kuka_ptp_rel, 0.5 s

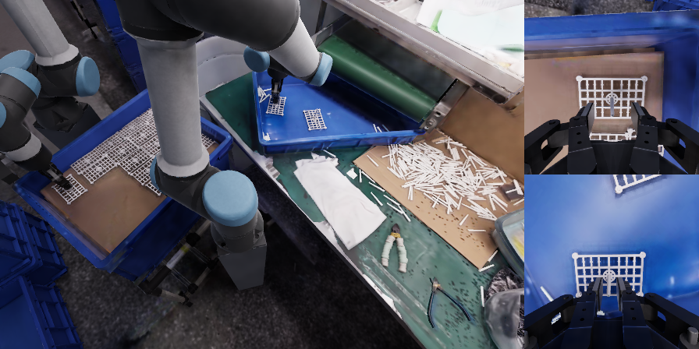R joints -223 -76 122 -135 -90 69, 470 -245 55, 0 0 -100, -92 -39 0, 17. L joints -256 -97 148 -143 -93 40, -177 126 40, -5 3 -100, 8 100 3, 42. Camera -168 -582 729, 43 26 -87, 54 -84 1

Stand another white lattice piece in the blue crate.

R: PTP_REL {A1 0.10, A2 -0.34, A3 0.03, A4 0.04, A5 0.01, A6 -0.01}
R: GRIP(0.4)
L: PTP_REL {A1 -0.03, A2 -3.72, A3 -1.64, A4 5.37, A5 0.00, A6 -0.03}
L: GRIP(42.1)
